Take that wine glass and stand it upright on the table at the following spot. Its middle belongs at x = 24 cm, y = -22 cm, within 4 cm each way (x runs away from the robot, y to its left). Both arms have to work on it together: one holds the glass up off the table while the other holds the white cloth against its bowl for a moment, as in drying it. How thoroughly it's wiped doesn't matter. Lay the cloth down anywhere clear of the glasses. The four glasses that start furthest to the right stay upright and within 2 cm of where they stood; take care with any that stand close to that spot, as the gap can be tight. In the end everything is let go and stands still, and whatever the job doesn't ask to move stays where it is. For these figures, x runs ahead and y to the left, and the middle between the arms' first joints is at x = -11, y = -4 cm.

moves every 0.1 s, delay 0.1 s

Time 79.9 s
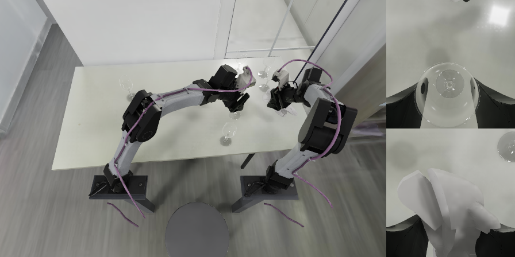C562 R595696390451569554575501566044 L556687379577558526536495407055

R509537487494502500490 L495518530504486504490
R506537484493502501490 L494518527504487504490
R505534484493502501490 L493519525504488504490
R504530484493501501490 L493518525504489504490
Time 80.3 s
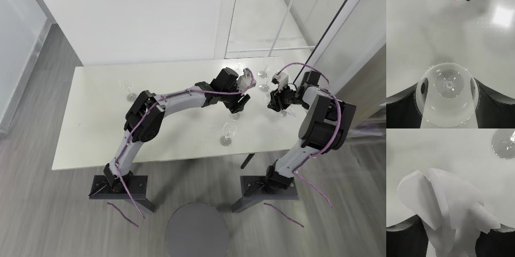C562 R597702391453569555575499566044 L557689380576557530539495408055

R503529484493501501490 L491520523503489504490
R503529484494501501490 L490522522503489505490
R503528484494501501490 L490524522502489505490
R502525483494501501490 L488528521502490506490
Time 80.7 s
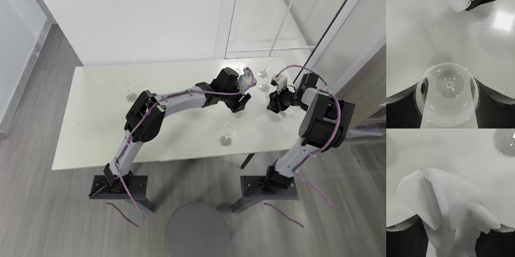C562 R597705391453569555575499566044 L558688381577555531540496408055

R503521483494501501490 L488529520501490506490
R503519484494501501490 L488528520501490507490
R503519484494502501490 L488526520501490507490
R503519484494502501490 L488524520502490506490
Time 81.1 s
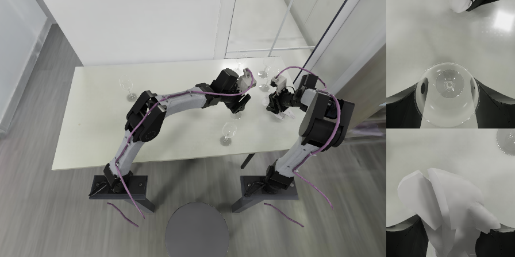C562 R597706391453570554575499566044 L558690381577556531540496408055

R502516487495501501490 L489522520502490506490
R502509493 L488522520502490506490
R501504497 L489519519502491505490
R500501498 L491511516502492504490
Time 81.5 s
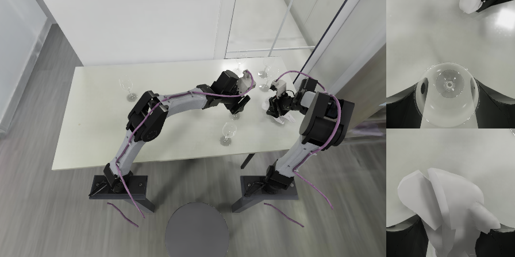C562 R598710388453572552576503565044 L558694382575558533542497409055

R499501498 L494504511502494502490
R499501498 L494503510502495502490
R499501498 L495503508501496502490
L496503506
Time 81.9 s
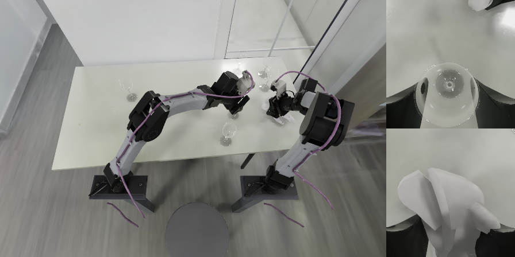C562 R598711387453572552576503565044 L557695384573558536545499411055

L497502504
L498502503
L498502503
L498502503
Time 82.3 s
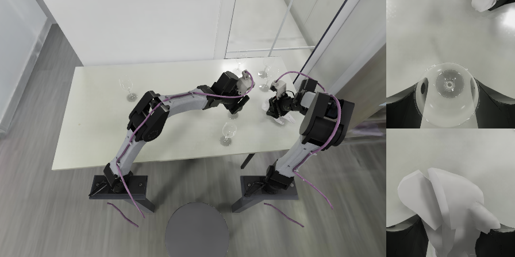C562 R598711387453572552576503565044 L557695384572558537546499411055

L498502503
L499502502
L499502501
hold
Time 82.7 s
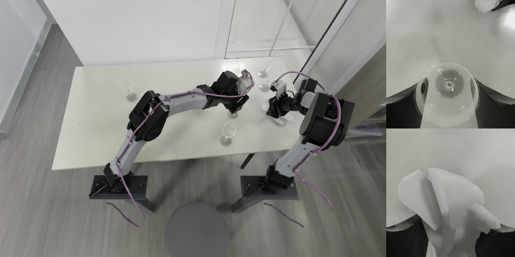C562 R598711387453572552576503565044 L556695385572558538547499412055

hold
R500499500500500500540 L500501499500501500532
R500499500500500500540 L500502499500501500532
R500499501500500500536 L501500499500501500523
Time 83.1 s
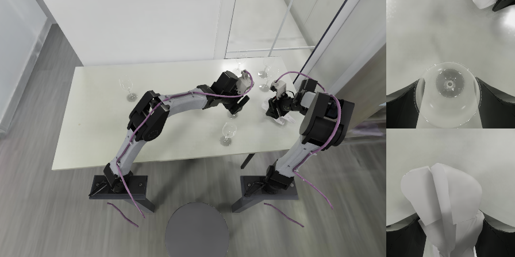C562 R598711387453572551576503565066 L556696386571559538548499412074

R500499501500500500506 L502494498
L504491497
L504491498501501498500
L503491498
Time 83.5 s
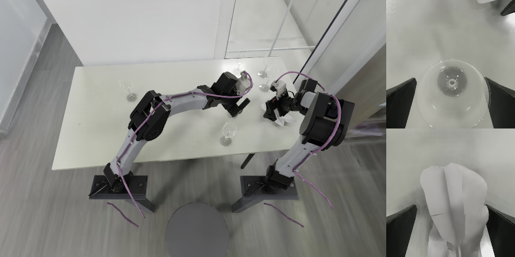C562 R598711387453572551576503565087 L555698386570561538548500412086

L503491498
R502487500 L497479495
R503475498 L491467492
R508454500503500499500 L482449487
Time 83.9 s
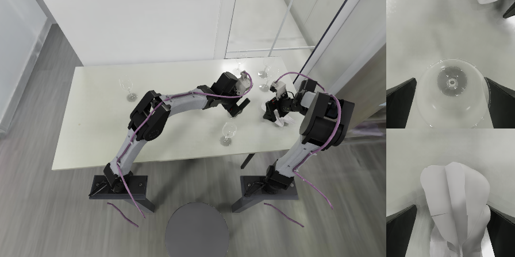C562 R597711384452573548576508565087 L554698386569561538548499412086

R512434506508500497500 L477432485502501496500
R512434510511500496500 L477435487503501496500
R509444510510499496500 L480448489502501497500
R504465507507498498500 L485475493
